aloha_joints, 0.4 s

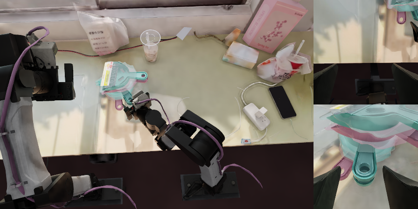R joints 44 114 34 77 8 1, 349 82 73, 80 60 -6, 60 -80 -1, 67. L joints 10 86 111 -86 5 11, 281 275 305, 49 1 -87, -2 -100 -2, 87. Camera -6 -15 873, 38 -2 -92, -5 -100 0
[0.181, 1.494, 1.938, -1.506, 0.079, 0.187, 1.00, 0.774, 1.991, 0.588, 1.347, 0.134, 0.014, 0.77]

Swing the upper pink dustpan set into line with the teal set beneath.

[0.181, 1.494, 1.938, -1.506, 0.079, 0.187, 1.00, 0.759, 1.867, 0.499, 1.294, 0.110, 0.007, 0.78]
